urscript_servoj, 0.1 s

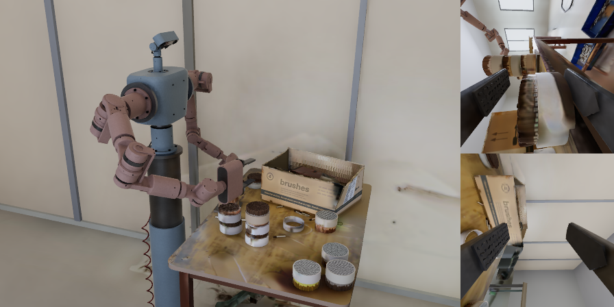R joints -31 45 1 -86 15 -34 -42, 472 -132 292, 32 95 1, 0 -1 100, 81. L joints 92 74 64 46 -90 -106 42, 224 261 26, 23 -97 -10, -1 10 -99, 76. Camera 941 -1679 953, -32 88 -34, 94 34 0
servoj([-0.5345, 0.7924, 0.0219, -1.5052, 0.2664, -0.5880, -0.7249]) # right
rq_move(3) # right
servoj([1.6140, 1.2848, 1.1234, 0.8099, -1.5649, -1.8461, 0.7275]) # left
rq_move(20) # left

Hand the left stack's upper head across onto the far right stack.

rq_move(0) # right
rq_move(32) # left
